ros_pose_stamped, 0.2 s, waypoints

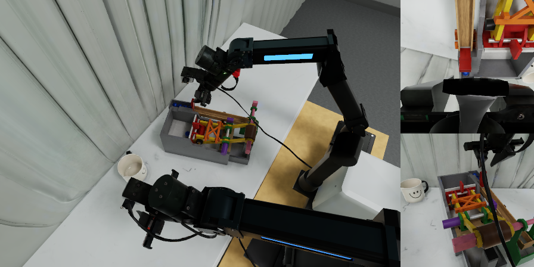R 524 -32 204, 47 20 -86, -37 93 1, 44. L 395 381 292, 72 23 -66, -28 96 2, 35. Camera 192 420 874, 30 -42 -86, -83 -56 -1
right_pose: {position: {x: 0.5239, y: -0.0322, z: 0.2042}, orientation: {x: -0.182, y: 0.948, z: 0.055, w: 0.256}}
right_gripper: {position: 0.0436}
left_pose: {position: {x: 0.3948, y: 0.3809, z: 0.2923}, orientation: {x: -0.125, y: 0.901, z: 0.070, w: 0.409}}
left_gripper: {position: 0.0346}

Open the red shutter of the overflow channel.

right_pose: {position: {x: 0.5232, y: -0.0326, z: 0.1995}, orientation: {x: -0.181, y: 0.949, z: 0.053, w: 0.251}}
right_gripper: {position: 0.0434}
left_pose: {position: {x: 0.3225, y: 0.3832, z: 0.2939}, orientation: {x: -0.160, y: 0.882, z: 0.090, w: 0.434}}
left_gripper: {position: 0.0402}
